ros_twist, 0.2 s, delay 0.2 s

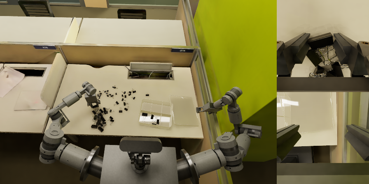R 402 -478 272, 24 3 -97, -4 -100 -4, 74. L 543 430 36, 0 0 -100, 26 -97 -1, 41. Camera -178 8 1437, 54 1 -84, 4 -100 1

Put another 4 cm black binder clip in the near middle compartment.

right_twist: {linear: {x: 0.000, y: 0.000, z: 0.000}, angular: {x: 0.00, y: 0.00, z: 0.00}}
right_gripper: {position: 0.074}
left_twist: {linear: {x: 0.005, y: -0.004, z: 0.068}, angular: {x: 0.00, y: 0.00, z: 0.00}}
left_gripper: {position: 0.029}
